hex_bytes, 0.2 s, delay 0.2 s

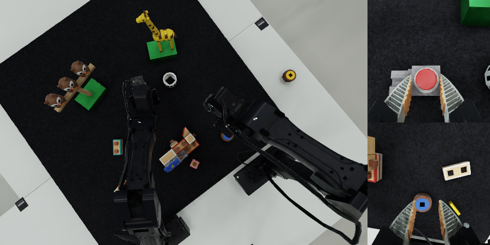R 142 679 48, -10 99 5, 63 2 78, 29. L -165 785 182, -22 71 67, 96 2 30, 30. Camera 833, 0 100 6, 100 0 0

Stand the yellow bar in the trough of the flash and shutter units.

7008C887384781C6F0B0C7988DC6FB839797797E43
